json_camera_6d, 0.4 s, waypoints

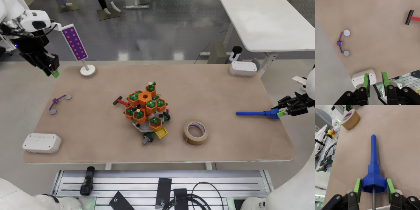R 569 33 793, -83 44 34, 13 -43 89, 51. L -395 -119 619, 2 56 83, 96 21 -17, 28. Camera 721, -2 -56 -83
{"right": {"position": [0.569, 0.033, 0.793], "rotation": [-0.542, -0.786, -0.298, 0.135, -0.432, 0.892], "gripper": 0.051}, "left": {"position": [-0.395, -0.119, 0.619], "rotation": [0.271, -0.799, 0.537, 0.962, 0.212, -0.171], "gripper": 0.028}}

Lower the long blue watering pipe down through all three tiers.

{"right": {"position": [0.541, -0.005, 0.734], "rotation": [-0.527, -0.822, -0.215, 0.210, -0.371, 0.905], "gripper": 0.011}, "left": {"position": [-0.395, -0.120, 0.619], "rotation": [0.271, -0.799, 0.537, 0.962, 0.212, -0.171], "gripper": 0.028}}
